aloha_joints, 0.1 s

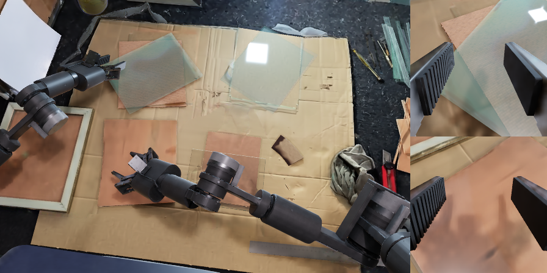R joints -54 96 21 -91 18 59 19, 378 203 69, 38 67 -64, 87 -50 -1, 59. L joints -103 -71 126 -104 -3 54 -27, 684 307 70, 76 -24 -61, -30 -95 0, 45. Camera 49 -49 975, 43 6 -90, 14 -99 0
[-1.806, -1.237, 2.203, -1.815, -0.044, 0.940, -0.464, 0.60, -0.950, 1.668, 0.364, -1.594, 0.317, 1.032, 0.324, 0.78]

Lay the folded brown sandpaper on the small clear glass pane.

[-1.800, -1.236, 2.200, -1.816, -0.040, 0.922, -0.461, 0.62, -0.935, 1.666, 0.352, -1.592, 0.320, 1.026, 0.341, 0.80]
